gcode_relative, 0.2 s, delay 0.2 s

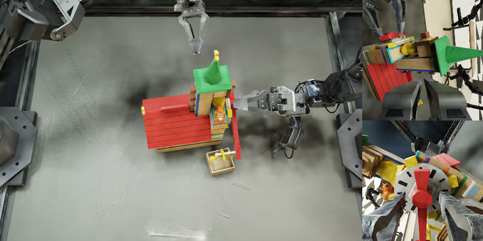R 69 -108 127, -15 99 0, 44 7 -89, 44. L 132 -17 250, -84 -17 -52, -54 13 83, 2. Camera -267 12 839, 38 0 -92, 1 -100 0

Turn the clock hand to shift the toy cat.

T1 G91 G1 X0.0 Y0.0 Z0.0 A0.0 B0.0 C0.0 S44.0
T2 G91 G1 X3.2 Y-5.3 Z-10.0 A1.0 B3.1 C1.0 S2.0
